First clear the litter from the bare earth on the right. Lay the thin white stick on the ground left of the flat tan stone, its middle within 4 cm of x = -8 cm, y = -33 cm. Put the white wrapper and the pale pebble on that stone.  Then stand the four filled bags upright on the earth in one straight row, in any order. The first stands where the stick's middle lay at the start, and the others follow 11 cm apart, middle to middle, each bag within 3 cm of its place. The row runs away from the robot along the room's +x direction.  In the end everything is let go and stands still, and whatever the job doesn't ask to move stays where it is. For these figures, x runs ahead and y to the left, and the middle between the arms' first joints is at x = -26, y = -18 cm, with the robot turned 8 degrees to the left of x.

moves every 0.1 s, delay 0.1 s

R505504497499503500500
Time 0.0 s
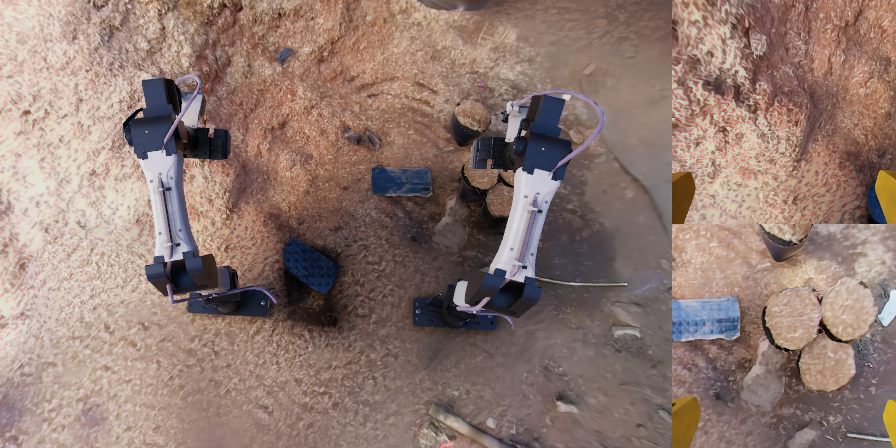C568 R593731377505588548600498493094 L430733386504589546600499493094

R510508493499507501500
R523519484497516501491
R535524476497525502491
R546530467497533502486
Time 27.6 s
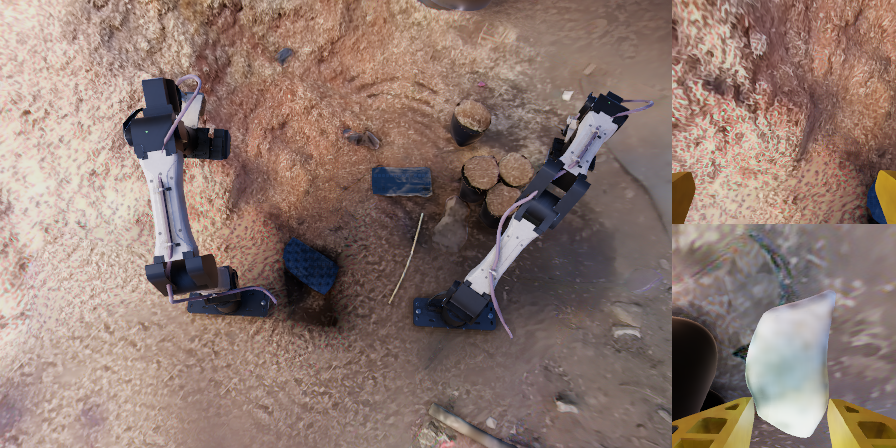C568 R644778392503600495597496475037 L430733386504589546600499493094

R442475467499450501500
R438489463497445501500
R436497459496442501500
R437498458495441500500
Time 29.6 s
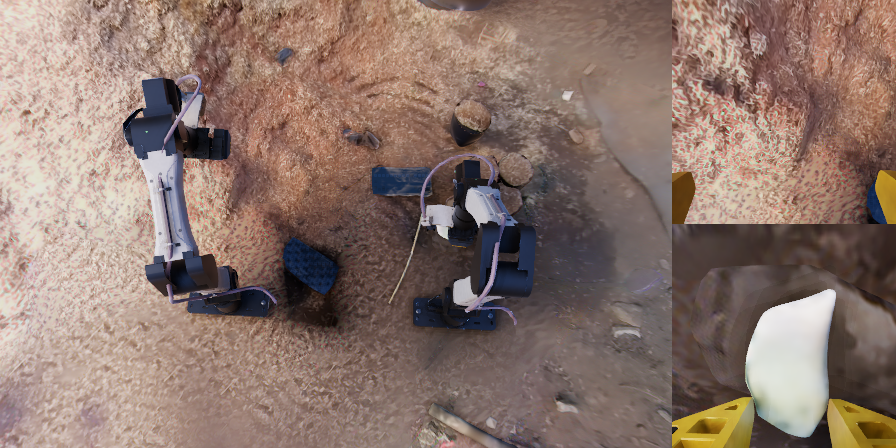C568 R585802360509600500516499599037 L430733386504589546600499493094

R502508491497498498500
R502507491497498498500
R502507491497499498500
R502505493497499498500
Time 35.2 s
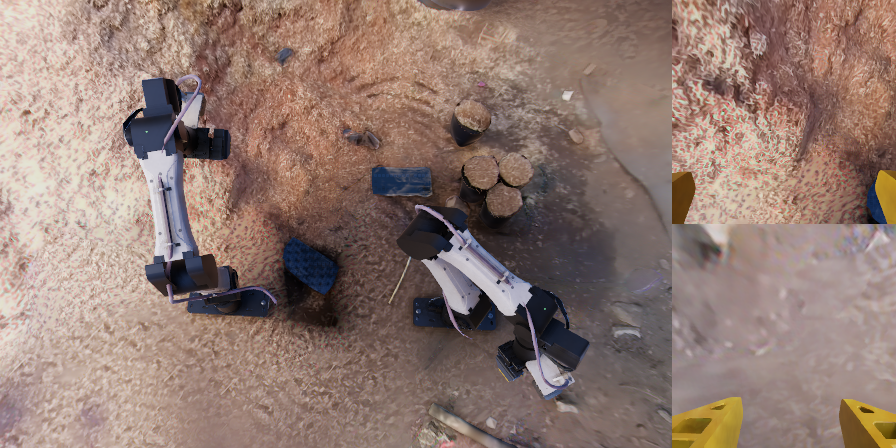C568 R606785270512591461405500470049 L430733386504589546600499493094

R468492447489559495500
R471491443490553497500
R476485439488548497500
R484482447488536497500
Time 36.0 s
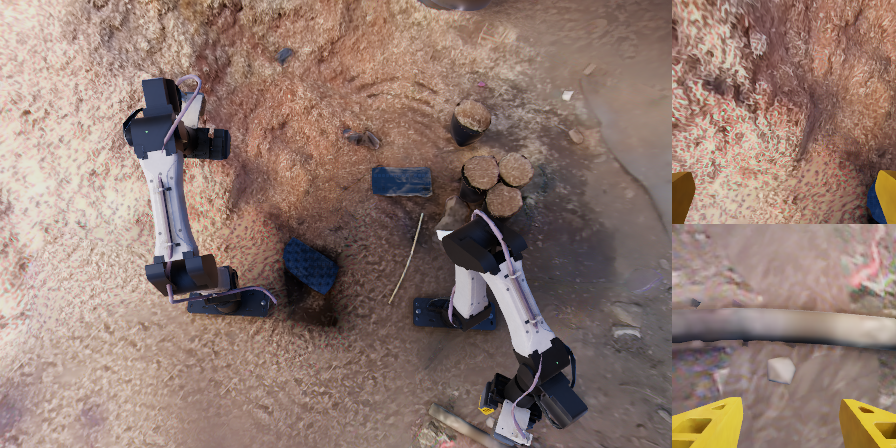C568 R593787248480588457409500542049 L430733386504589546600499493094

R500485487494505498500
R500486488494505498500
R501486488494504498500
R500489491495503498500
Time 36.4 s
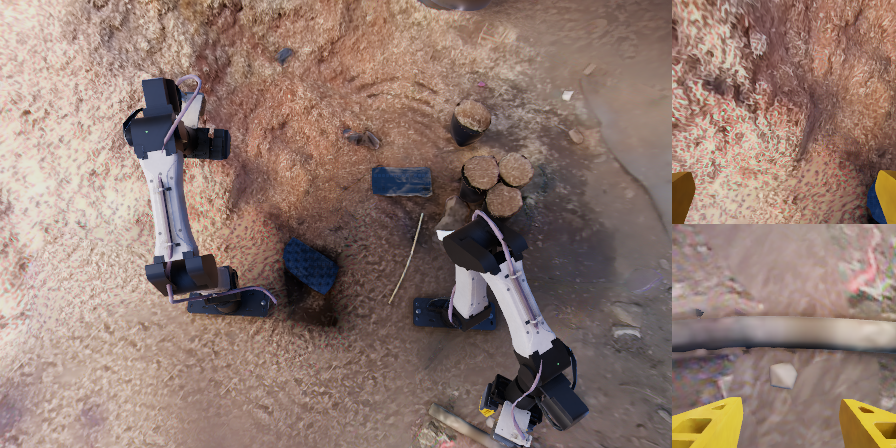C568 R593785246479587455411502545049 L430733386504589546600499493094

R500493495497502499500
R500496497
R500497499
hold
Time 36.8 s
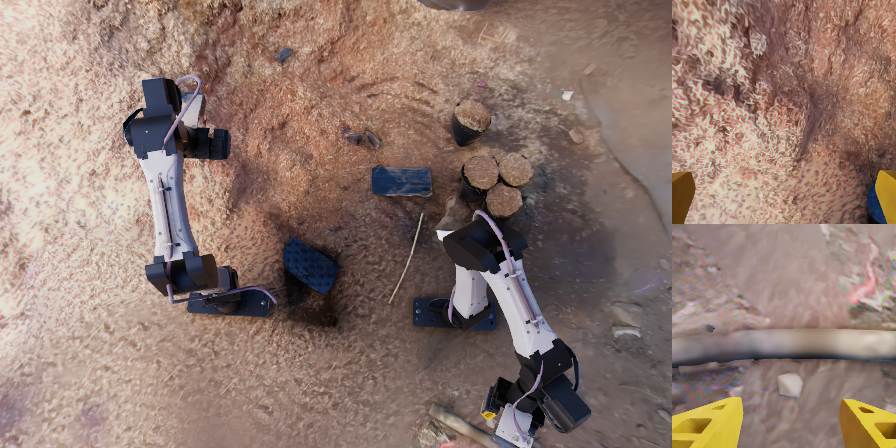C568 R593784245479586453411503546049 L430733386504589546600499493094

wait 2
R501503502499500499500
R502507503498500498500
R504519508497500497500
R504532516498500496500
R503542521500499497500
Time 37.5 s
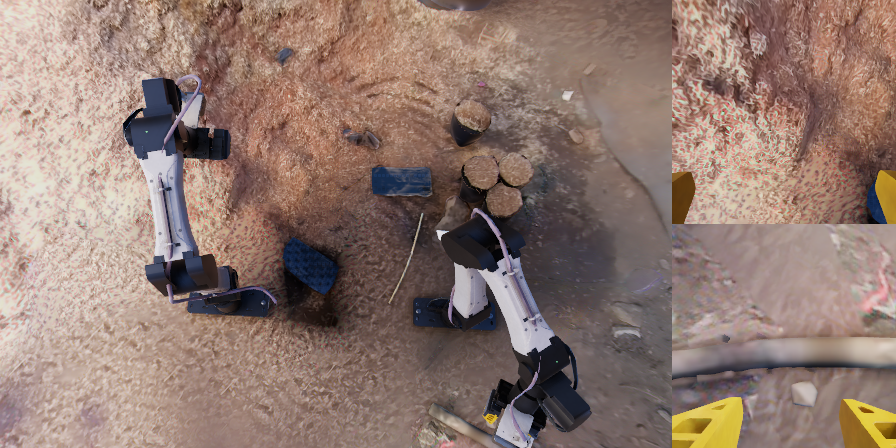C568 R594786244482583447412511547049 L430733386504589546600499493094

R503543521500499497500
R500538517
R498533514504499502500
R497528510505499503500
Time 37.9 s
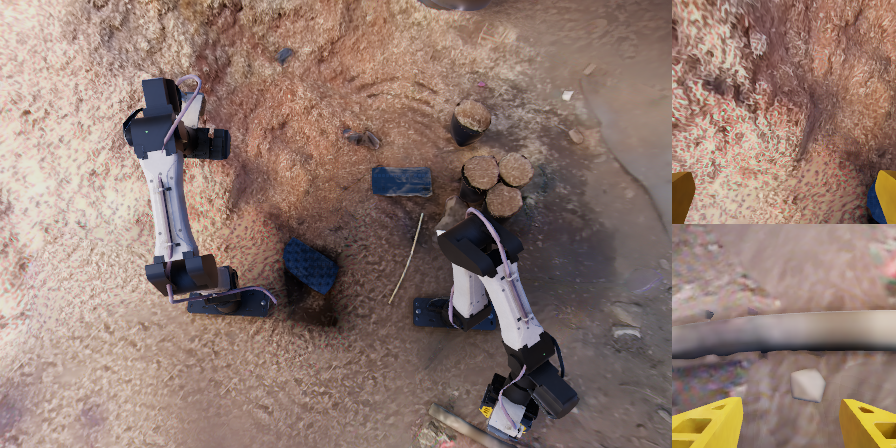C568 R596794246486582444413517546049 L430733386504589546600499493094

R496527510507498505500
R495523510507498504500
R494520510506498504500
R495517510505498503500
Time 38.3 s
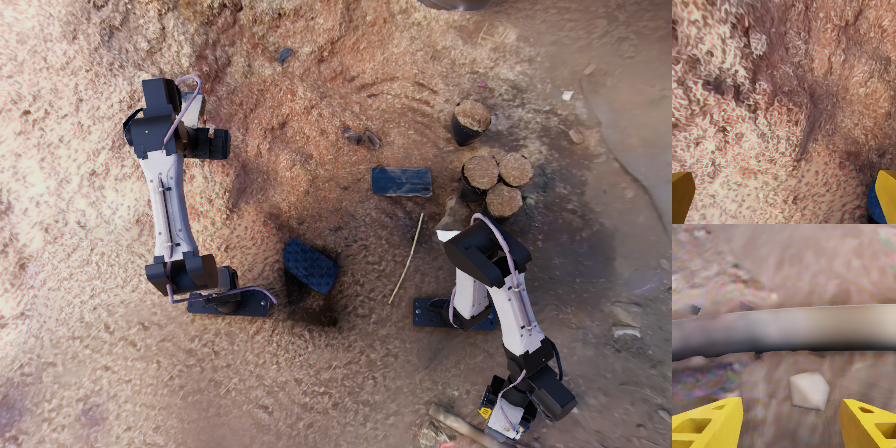C568 R596798245485582445413516547049 L430733386504589546600499493094

R495516512505498503500
R495515512505498503500
R495515511505498503500
R495514511505498503500
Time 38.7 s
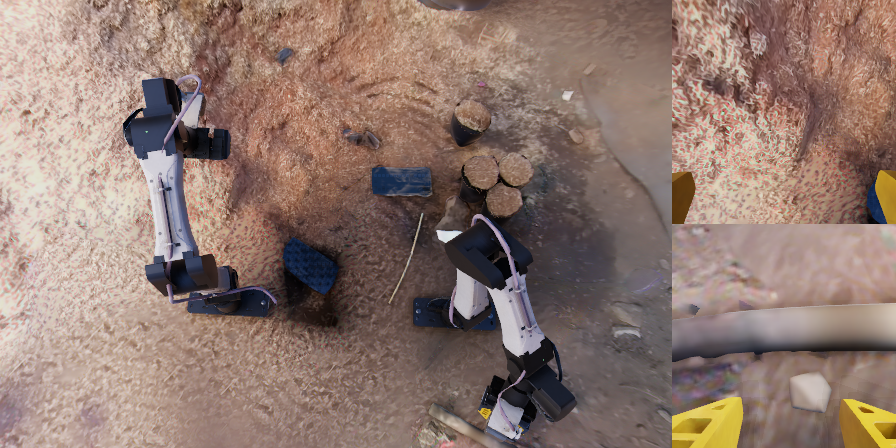C568 R596799246485583446413515547049 L430733386504589546600499493094

R496511509504498503500
R499506505503498502500
R500503503
R500503502
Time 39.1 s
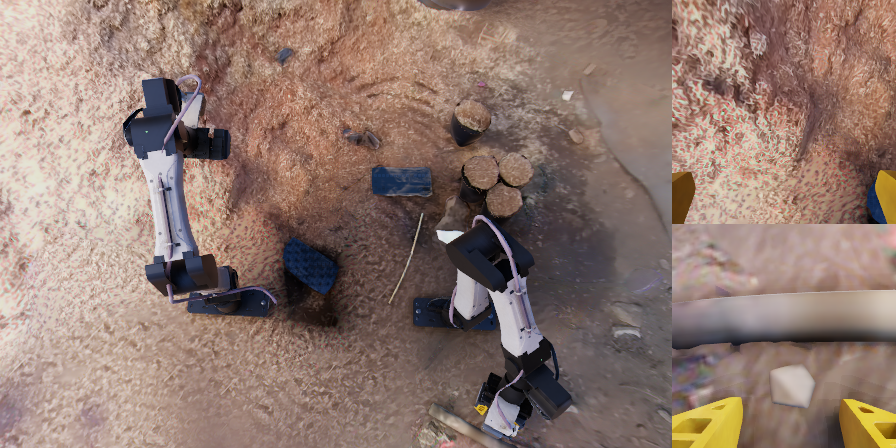C568 R595801247483584448412512547049 L430733386504589546600499493094

R500503502
R500503502
R500503502
R500503502
R500503502
R500503502
R500503502
R500503502
R500503502503499503500
R500504502504500506500
R501504502505500509500
R502503503506500509500
R502504504505500506500
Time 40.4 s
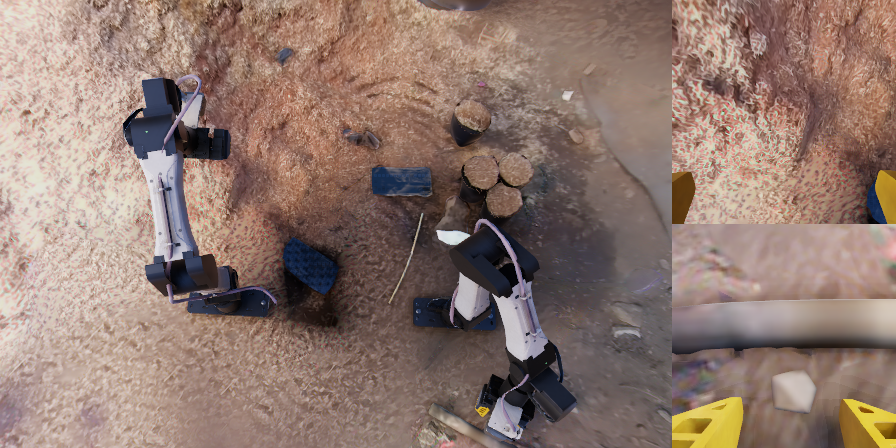C568 R595801247477583450412504547048 L430733386504589546600499493094

R502506505504500502500
R501507506504500500500
R501507506504500500500
R501507507505500500500
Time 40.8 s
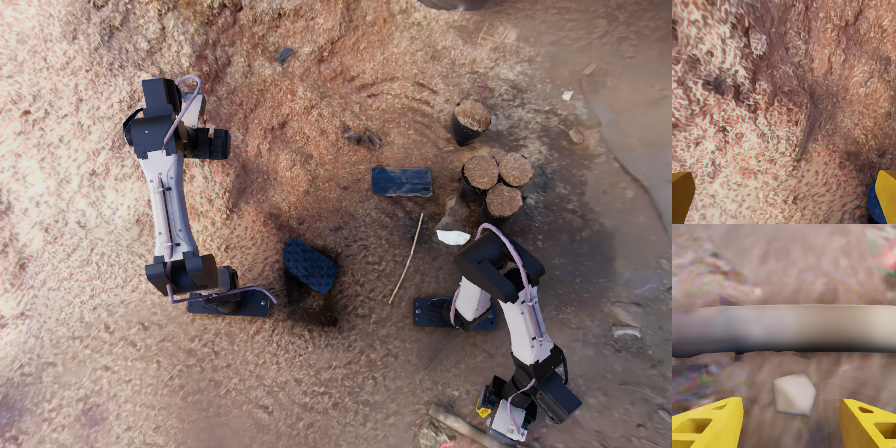C568 R595801246475583450412501547048 L430733386504589546600499493094

R501507507505500500500
R502507506504500500500
R502507506504500500500
R502507506504500499500
R502507506505500499500
R501507507505500499500
R502507506505500499500
R502507506505500499500
R501506505504500498500
R501505503503500496500
R500504501502499493500
R499503499500499490500
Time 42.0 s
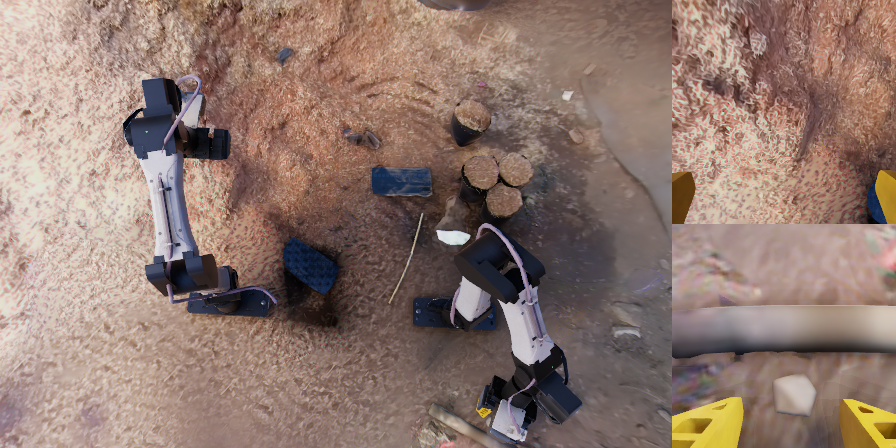C568 R595801246476583450412503547048 L430733386504589546600499493094

R498503498500498491500
R499502498500498493500
R499503498501498495500
R499503499501498497500
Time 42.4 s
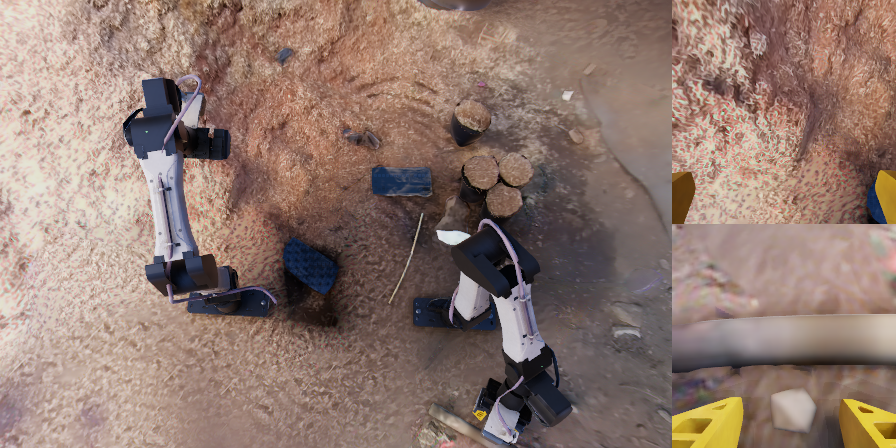C568 R593801244481583448412510547048 L430733386504589546600499493094

R500503500501498498500
R501503502
R501503503
R501503503
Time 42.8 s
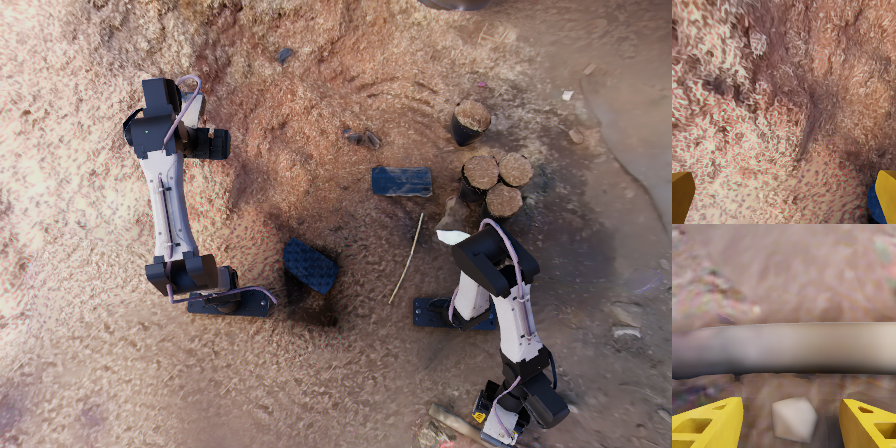C568 R593801244482583448412511546048 L430733386504589546600499493094

R501503503
R501503503
R500502503
R500502503
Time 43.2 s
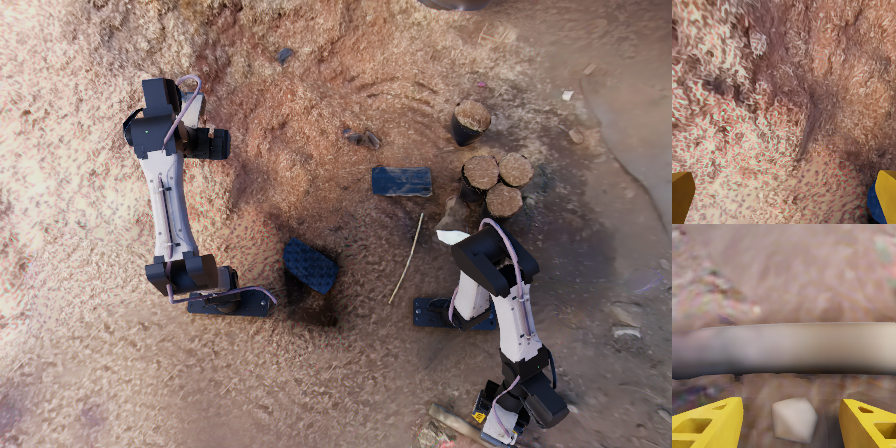C568 R593801244483583447412511546048 L430733386504589546600499493094

R500502502
R500502502
R500502502
R500502502
R500502502
R500502502
R500502502
R500502502
R500501502
R500501502
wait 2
R501501501501500500495
R501501500501500499495
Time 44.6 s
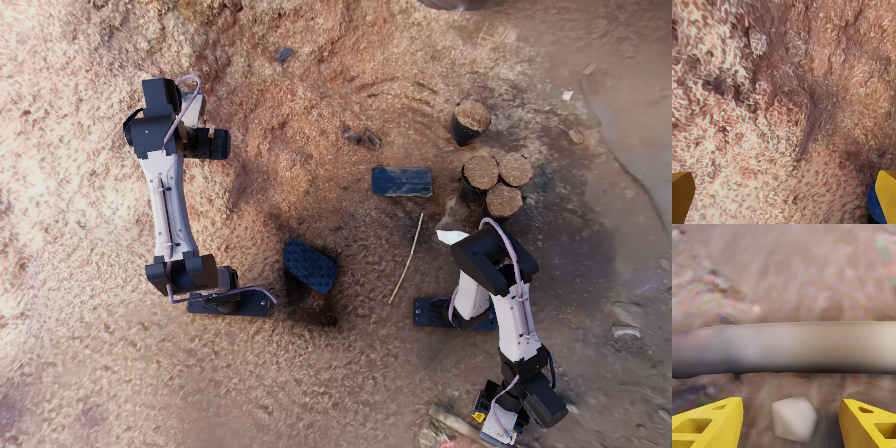C568 R593801244484583447412512546047 L430733386504589546600499493094

R500501500501500500494
R500501500500500500494
R499501500500500501494
R498501500500501501494
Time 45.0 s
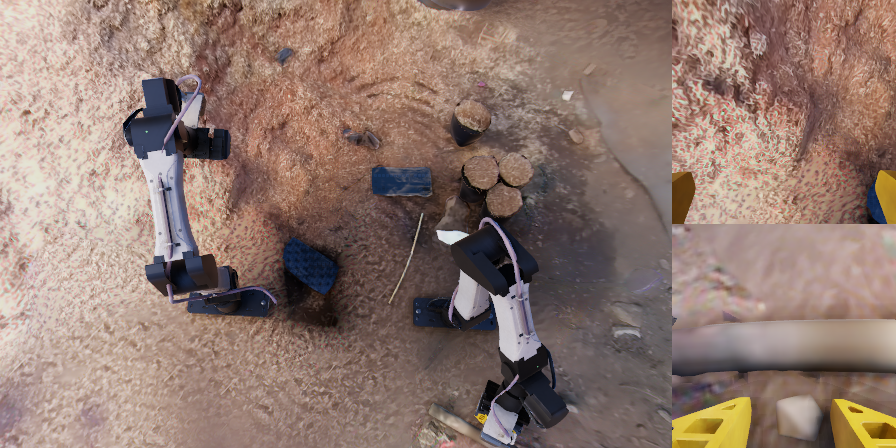C568 R594801244486584447412513546038 L430733386504589546600499493094

R498500500500501501494
R497500500500501501494
R497500500500501502494
R497500500500501502494
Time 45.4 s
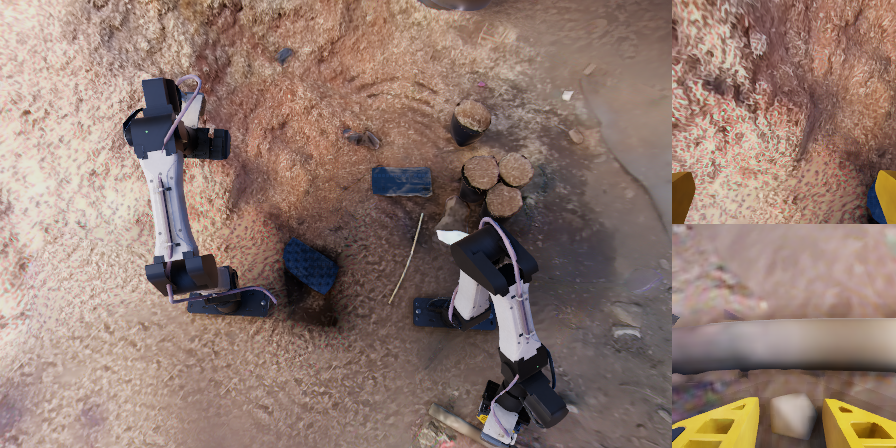C568 R594801244486584447412514545030 L430733386504589546600499493094

R497500500500501502494
R497500500500501502494
R497500500500501501494
R497500500500501501495
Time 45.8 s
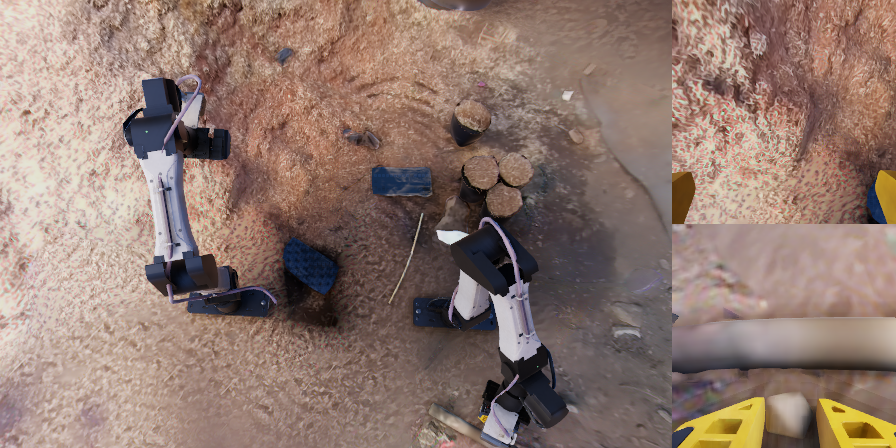C568 R594802244486584447412514545025 L430733386504589546600499493094

R497500500500501501495
R497499500500501502507
R497497500
R498489500
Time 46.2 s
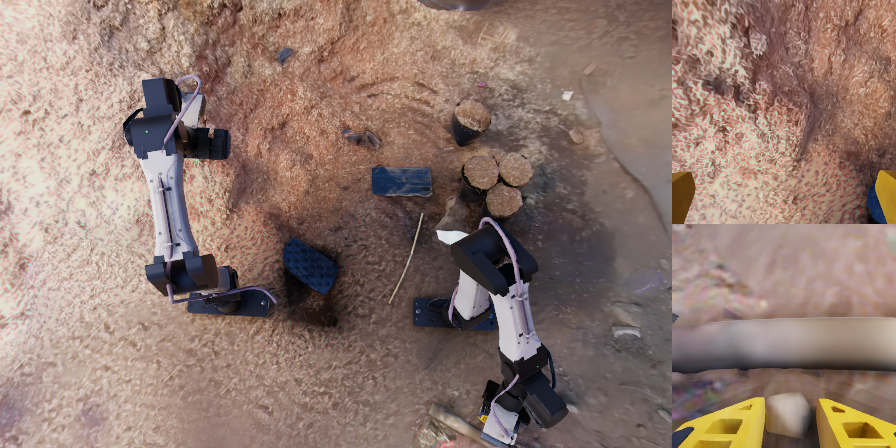C568 R594802244486584448412513545025 L430733386504589546600499493094

R498481500
R501469496
R506457489494501497500
R511452480489501494500
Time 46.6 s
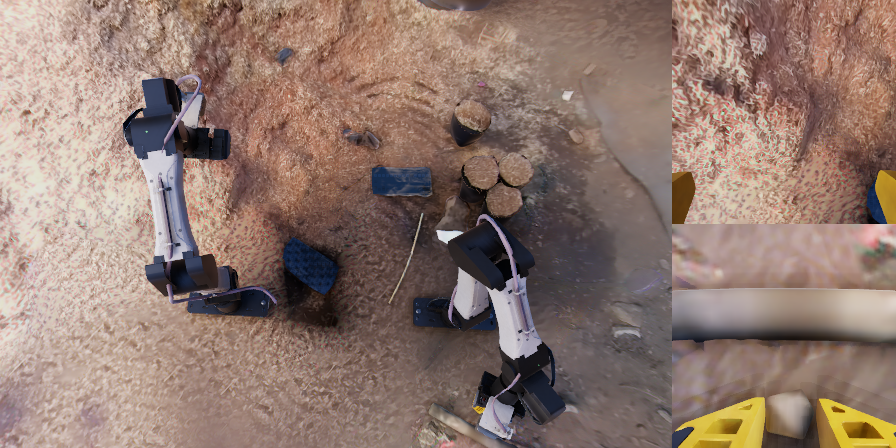C568 R590801252480589460411501546025 L430733386504589546600499493094

R514451473486502493500
R511461476487502494500
R510469478488502495500
R509472479488502495500
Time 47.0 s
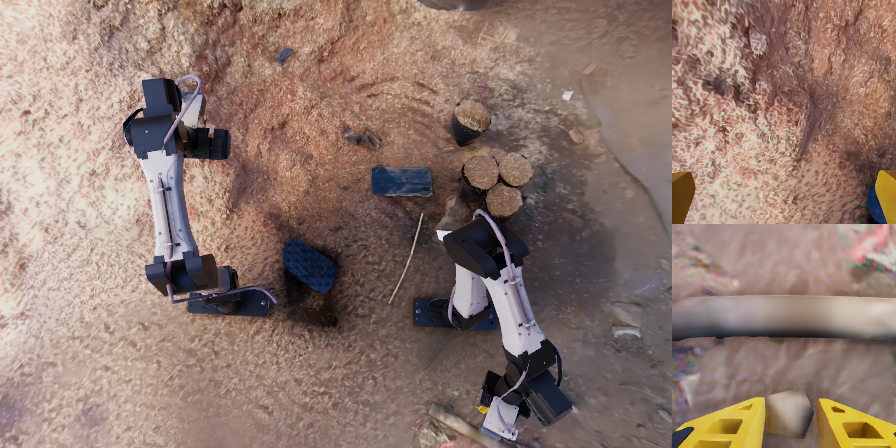C568 R591796250482589458411503545025 L430733386504589546600499493094

R509472479488502495500
R509472479488502495500
R509472479488502495500
R507477482490502496500
R503486489493502498500
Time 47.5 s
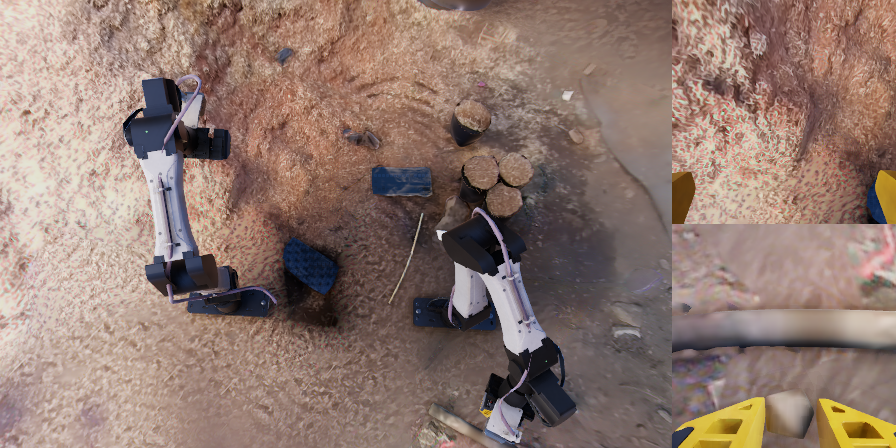C568 R593791246485586452411510545025 L430733386504589546600499493094

R500493493496502500500
R499496496497501500500
R499497497
hold
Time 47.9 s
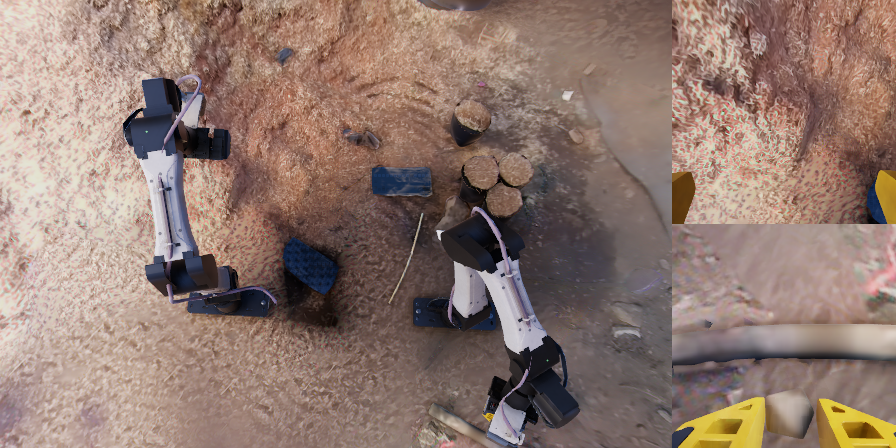C568 R593789245485585449412512546025 L430733386504589546600499493094

hold
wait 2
R503501507501497500500
R506501514501493501500
R512502532502484501500
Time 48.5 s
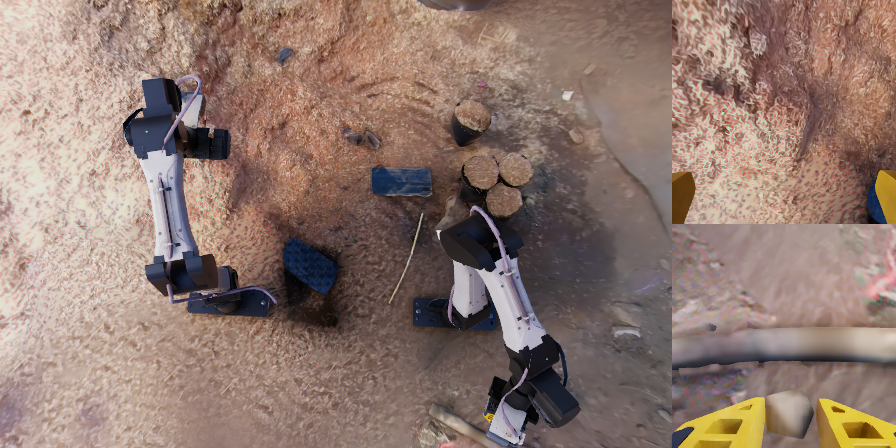C568 R594787245486583447411514544025 L430733386504589546600499493094

R515507550504476503500
R521511561505466505500
R527513562505459506500
R533514558505453507500
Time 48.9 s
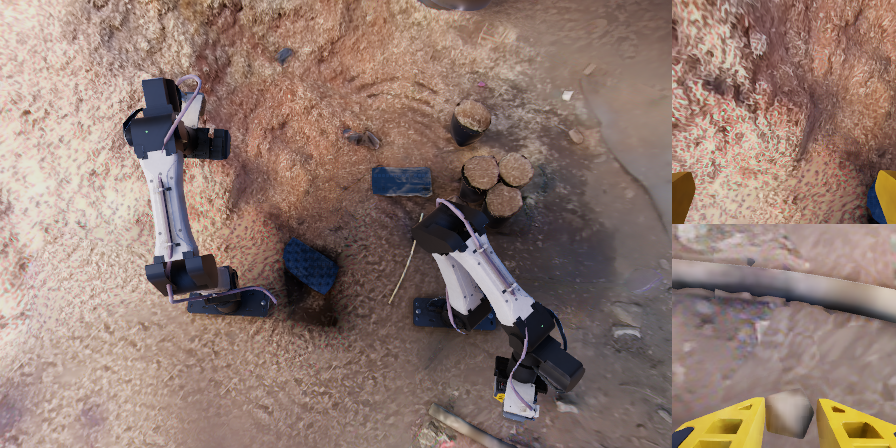C568 R603785261504583444402513513025 L430733386504589546600499493094

R536515555506449508500
R534516557506446510500
R530517560505443511500
R523518564504442512500
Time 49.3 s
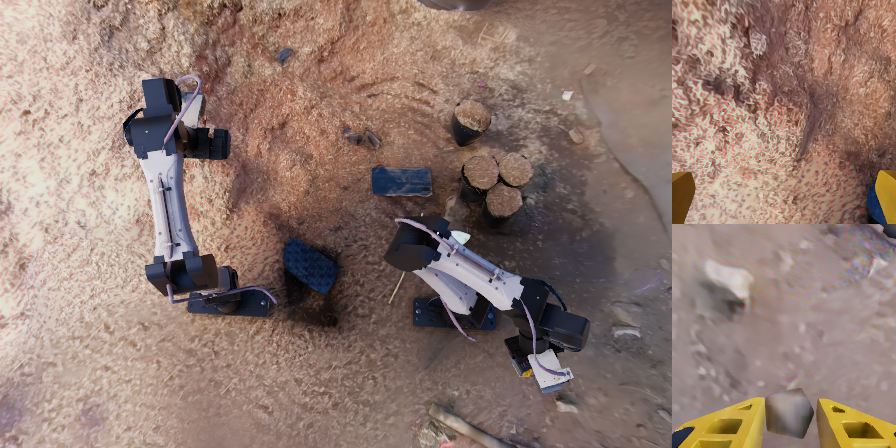C568 R616784274527583451406511466025 L430733386504589546600499493094

R518518566502441511500
R510517569501441511500
R504517570500441511500
R495517570499441511500
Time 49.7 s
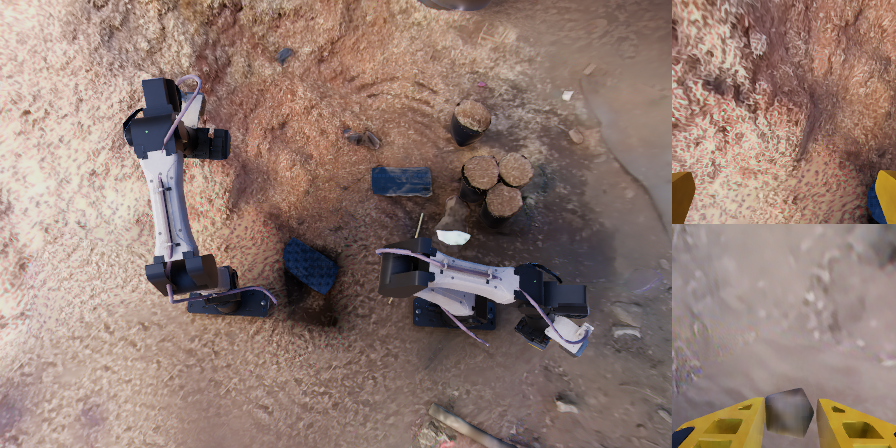C568 R626785296548584476449505414025 L430733386504589546600499493094

R489516569498441510500
R480516567497440510500
R474515565496440509500
R467514561495440508500
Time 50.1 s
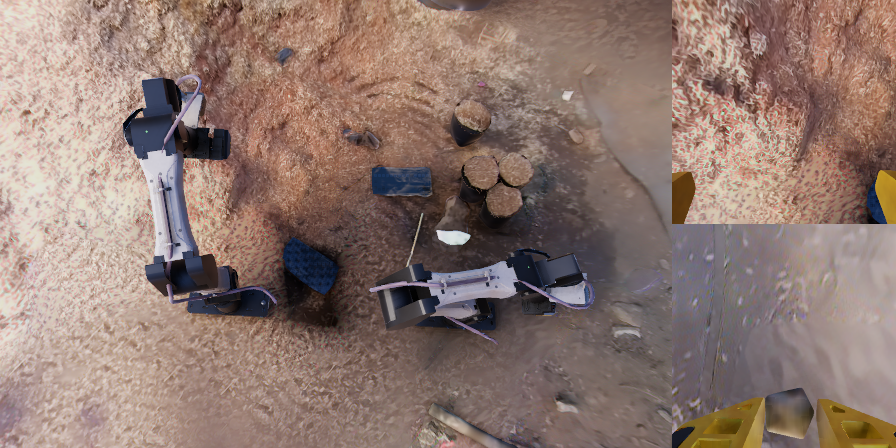C568 R626785315551586500500500400025 L430733386504589546600499493094

R462513558495440507500
R456512553495441506500
R451511550495441505500
R445511544495441504500
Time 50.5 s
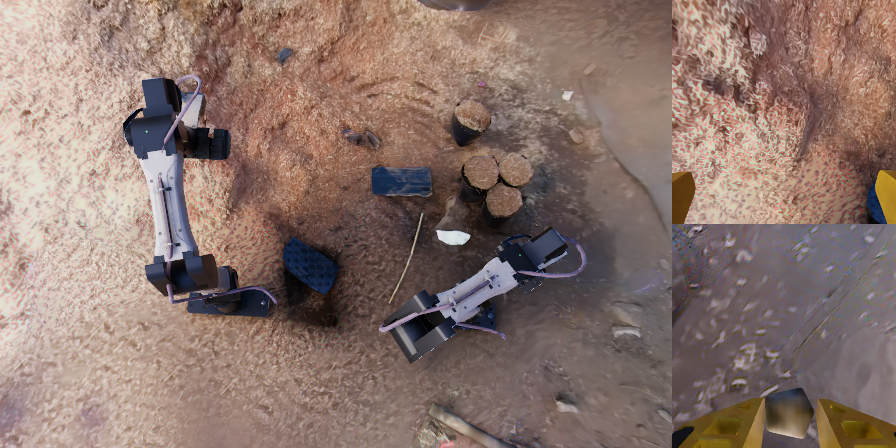C568 R617786334542588524558495419025 L430733386504589546600499493094

R442510538494440503500
R440510534494442503500
R439509532494442502500
R442508537495446502500
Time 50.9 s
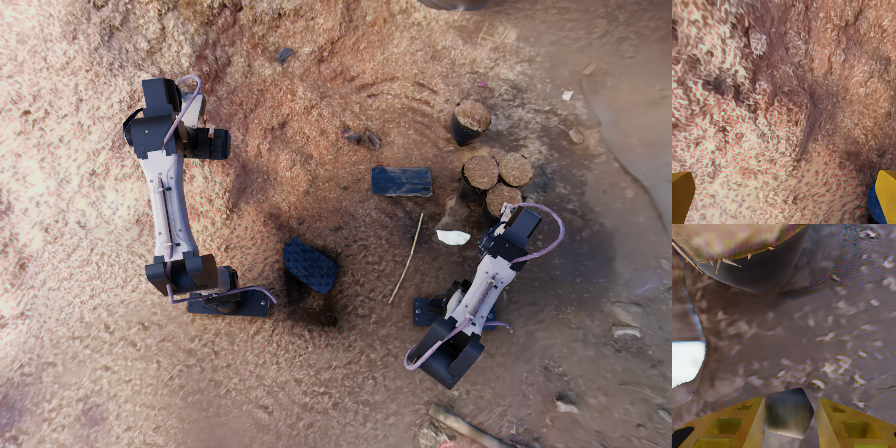C568 R599788349519590540596490476025 L430733386504589546600499493094

R447505545497450501500
R456508548499460501500
R463515545498468502500
R473525532497479503500
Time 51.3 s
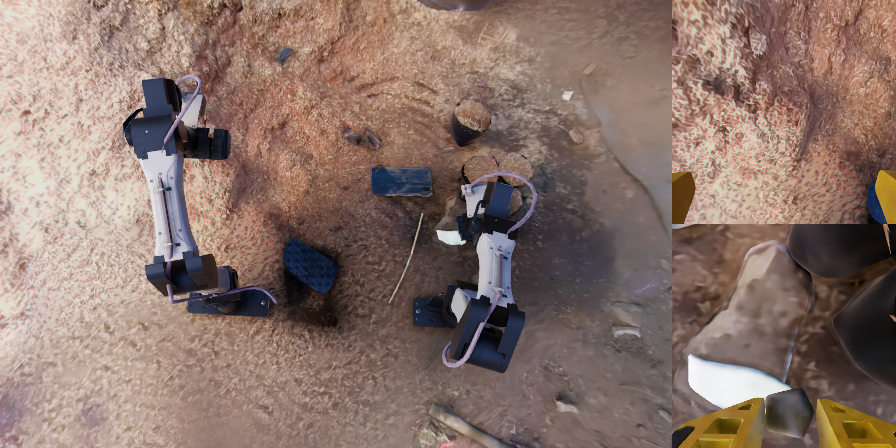C568 R587791365503591542597487520025 L430733386504589546600499493094

R480530523498486503500
R485529512498491504500
R486531501495493504500
R487529491494494504500
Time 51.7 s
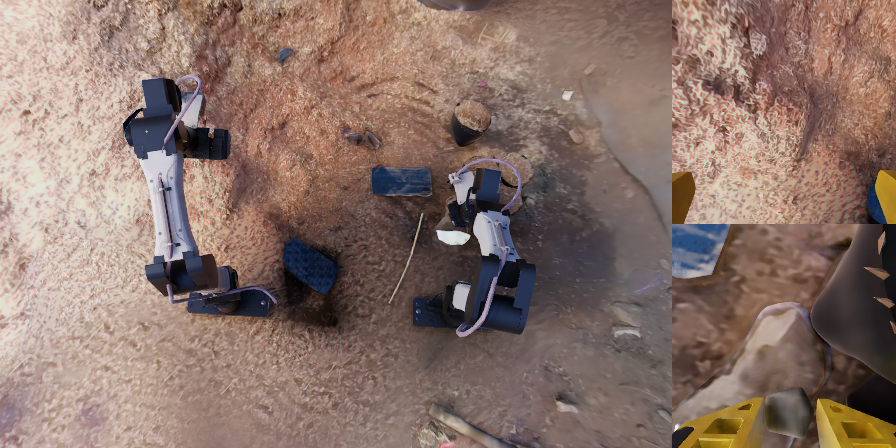C568 R586797375501589545595485527025 L430733386504589546600499493094

R487525487494495504500
R488519487494495504500
R488516488495496504500
R489514488495496504500
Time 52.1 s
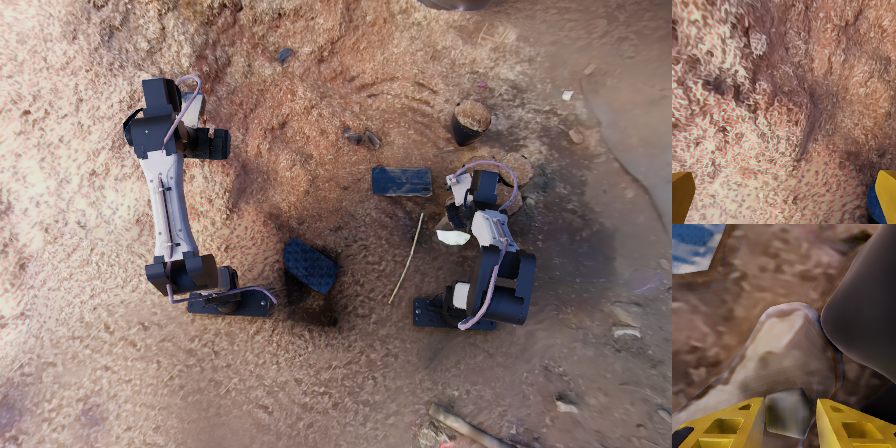C568 R585800375500590544595486528025 L430733386504589546600499493094

R489514488495496504500
R489514488495496504500
R489514488495496504500
R491511491496496504500
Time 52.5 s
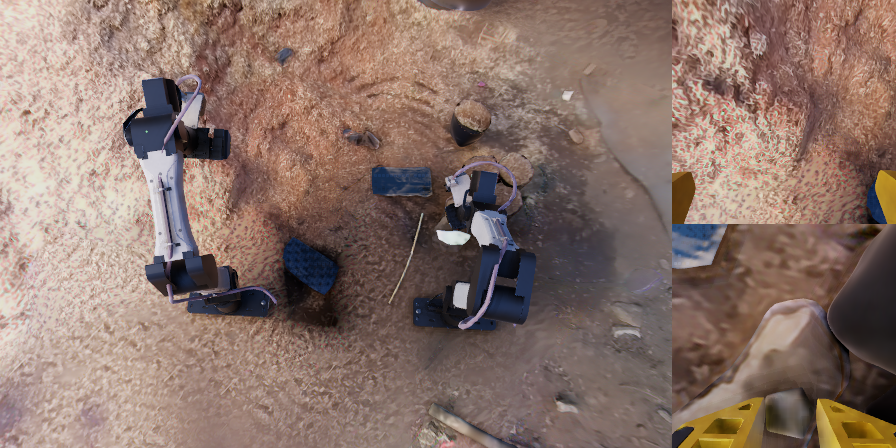C568 R584802373499591542595487530025 L430733386504589546600499493094

R494506495498497503500
R496503498
R498501499
hold
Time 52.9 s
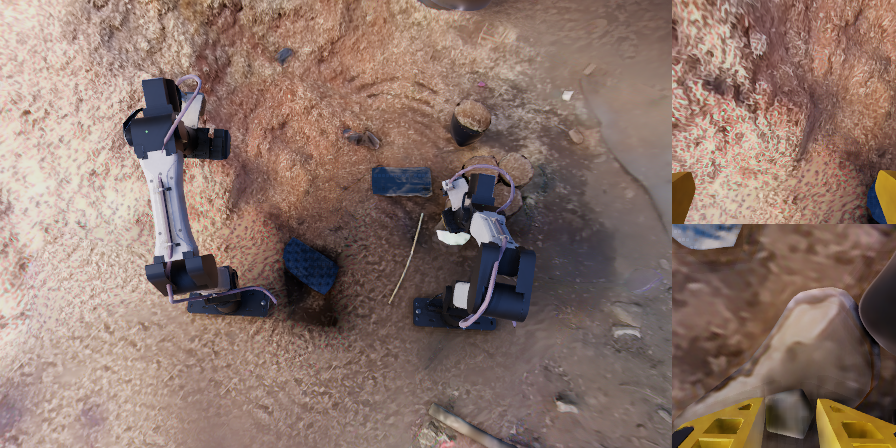C568 R583803372495591541594491532025 L430733386504589546600499493094

hold
hold
R501500500500500500514
R501500500500501500511
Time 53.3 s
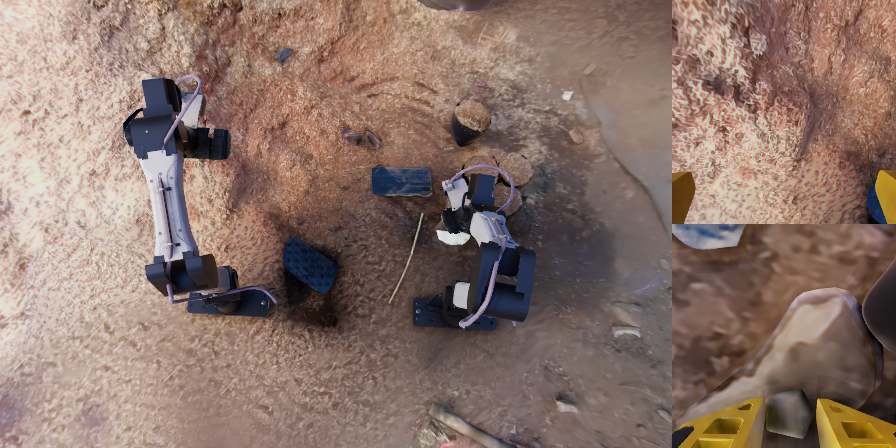C568 R582803372495591541594491533031 L430733386504589546600499493094

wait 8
R501498500
R501495501502500500500
R501488504505500499500
R501481505508500499500
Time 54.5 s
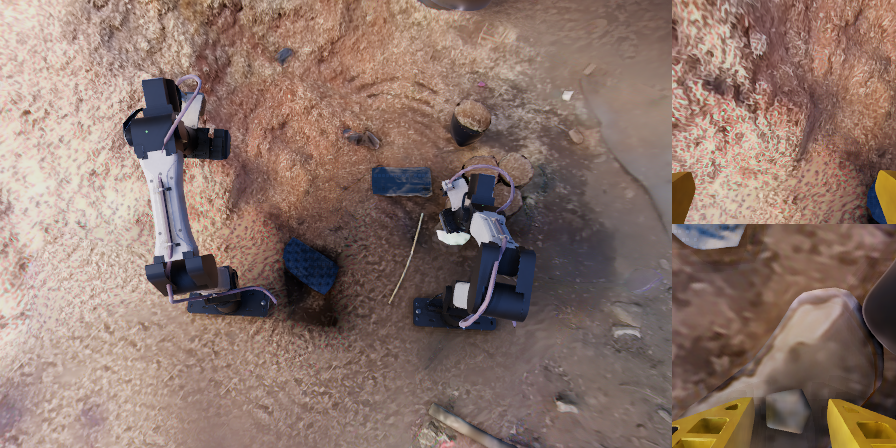C568 R582803373495591541594490533036 L430733386504589546600499493094

R501470503509500499500
R501463498508500499500
R501451494507500500506
R502437496508501500506
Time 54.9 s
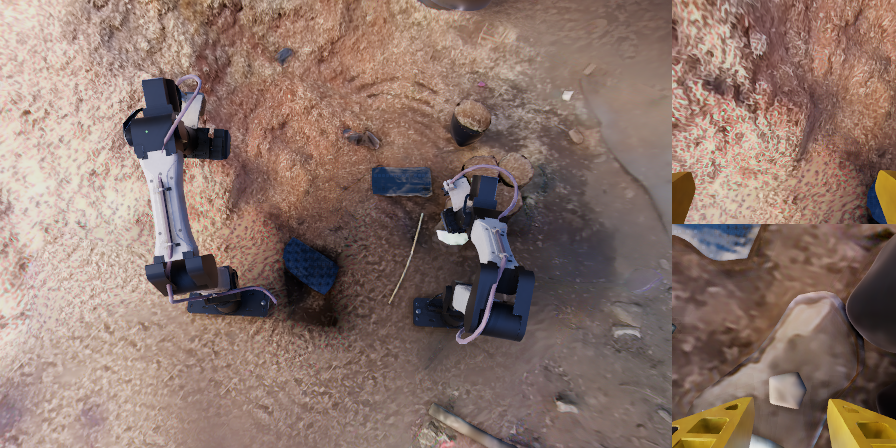C568 R582795369495590544594489532039 L430733386504589546600499493094

R505430511510502501513
R507432521511502502510
R510450539510503505515
R512466552509503507511
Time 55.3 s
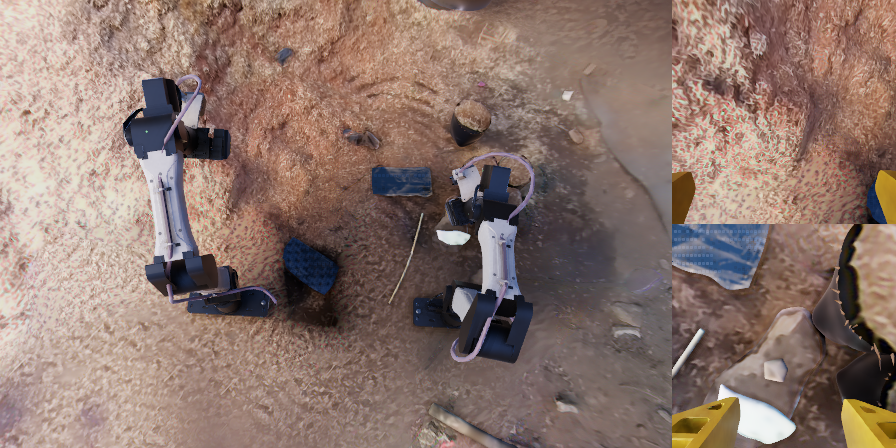C568 R584776373496585552595487529057 L430733386504589546600499493094

R514483565508504508516
R514492570507505509511
R515491575509505510516
R516489578511506510511
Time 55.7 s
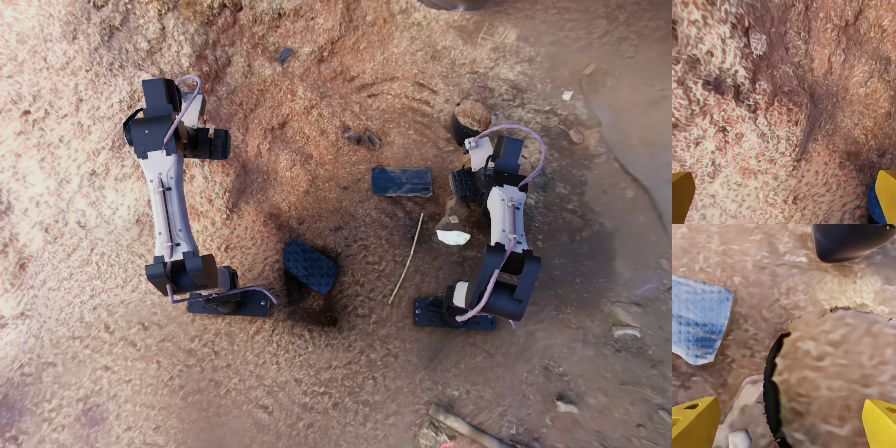C568 R590777396492582557597493524078 L430733386504589546600499493094

R515487574511506510513
R513486569510505510508
R510486553509504508507
R508485540508504507500
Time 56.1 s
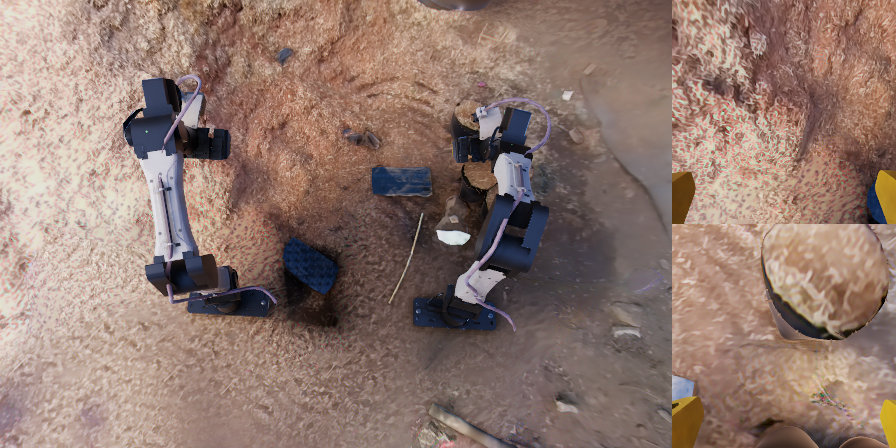C568 R595777418489576565598498518092 L430733386504589546600499493094

R505486522505503505500
R504485514504502503500
R504486510504501502500
R504487509504501501500
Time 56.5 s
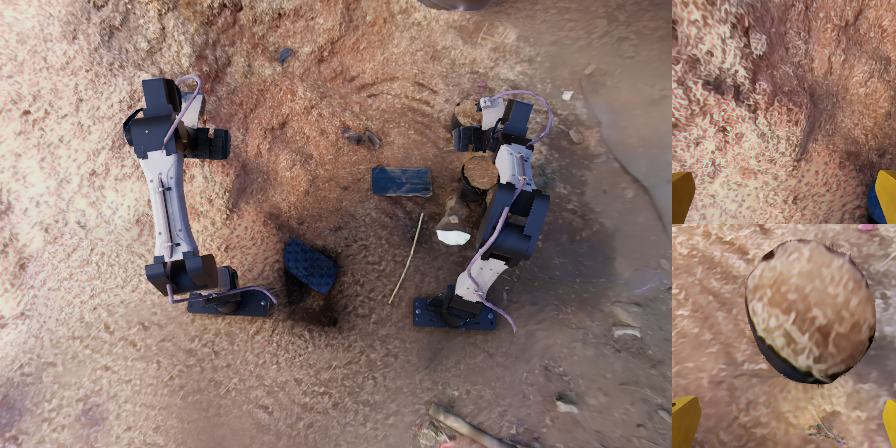C568 R595777421488574566599501517093 L430733386504589546600499493094

R504487509504501501500
R504488509504501500500
R503490507
R502494504
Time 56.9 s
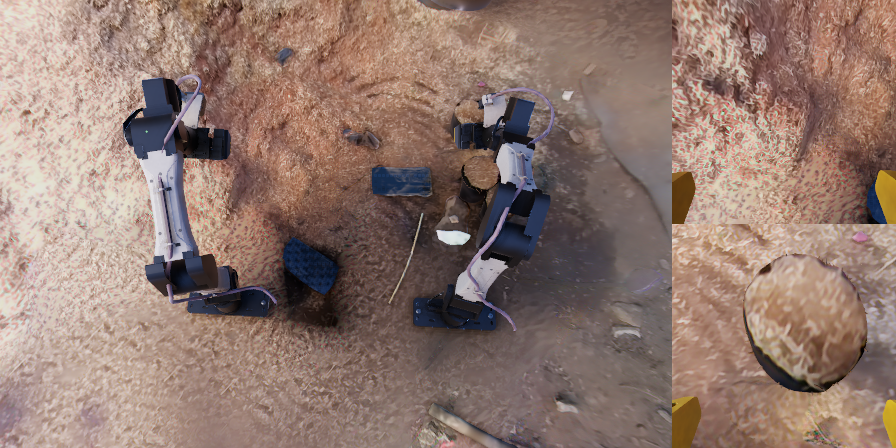C568 R596774423488572568599501516093 L430733386504589546600499493094

R501498502
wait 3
R500505501499500500500
R500510502
R500521507
